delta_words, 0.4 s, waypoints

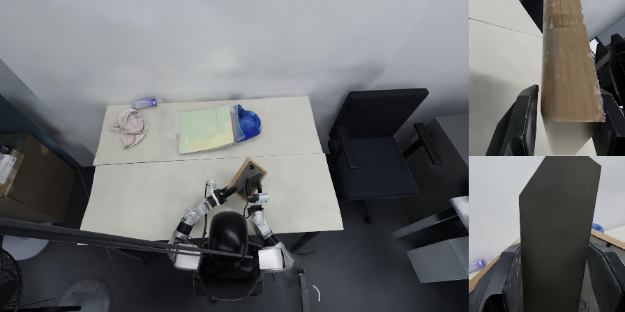R 79 1033 455, -10 -30 95, 92 34 20, 39. L -1 1067 438, 82 4 57, 40 -76 -51, 28. Camera 1192, 0 87 49, 100 0 0

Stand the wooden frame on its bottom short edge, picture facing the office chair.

R right 2 near 7 tipaway 1 tipleft 1 close 39 L right 2 up 2 near 1 cw 1 close 28
